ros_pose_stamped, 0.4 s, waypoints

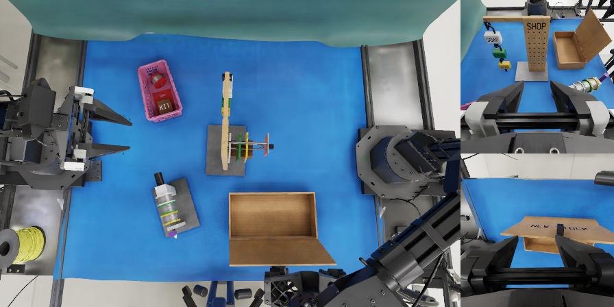R -269 -172 191, 4 -17 -99, -1 99 -17, 60. L 0 196 250, -1 -90 -44, -100 0 0, 42. Camera -132 -15 771, 19 0 -98, 2 -100 1
right_pose: {position: {x: -0.2689, y: -0.1717, z: 0.1911}, orientation: {x: -0.008, y: 0.996, z: -0.084, w: 0.019}}
right_gripper: {position: 0.0598}
left_pose: {position: {x: -0.0003, y: 0.1956, z: 0.2496}, orientation: {x: 0.599, y: -0.599, z: 0.374, w: 0.378}}
left_gripper: {position: 0.0422}

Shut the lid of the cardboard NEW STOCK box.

right_pose: {position: {x: -0.2756, y: -0.1723, z: 0.1933}, orientation: {x: -0.016, y: 0.996, z: -0.090, w: 0.015}}
right_gripper: {position: 0.0599}
left_pose: {position: {x: -0.0004, y: 0.1957, z: 0.2495}, orientation: {x: 0.599, y: -0.600, z: 0.373, w: 0.378}}
left_gripper: {position: 0.0421}
